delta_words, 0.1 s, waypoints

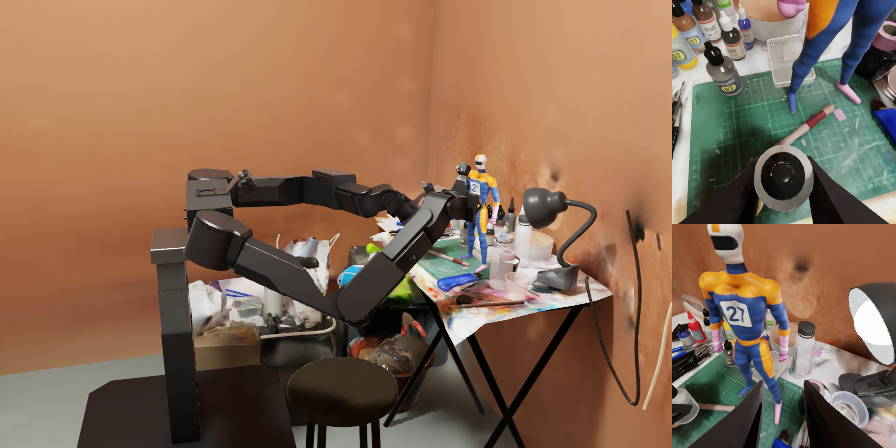R 358 553 1661, 65 23 73, 75 -1 -66, 30. L 271 684 1817, 76 64 8, 11 -1 -99, 34. Base. Camera 771, 0 34 94, 100 0 0

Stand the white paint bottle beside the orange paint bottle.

R away 1 open 1 L left 4 down 11 near 12 tipaway 1 cw 3 close 11 B500500500
